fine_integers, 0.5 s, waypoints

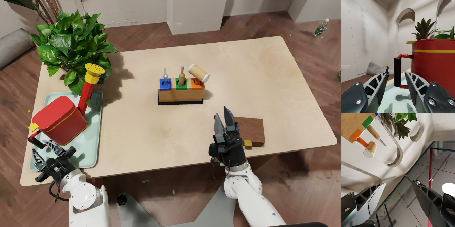R 409 -129 208, 79 23 57, -58 59 56, 63. L 401 486 82, 72 69 4, 69 -72 1, 35. Camera 93 63 817, 48 -4 -88, -8 -100 0
40928,-12865,20783,2388,9730,9551,6334,40097,48580,8154,-17304,-7041,-18139,3536

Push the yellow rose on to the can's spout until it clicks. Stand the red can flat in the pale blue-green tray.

40927,-12867,20788,2399,9732,9542,6368,35640,44265,11407,-17257,-7047,-18140,3608
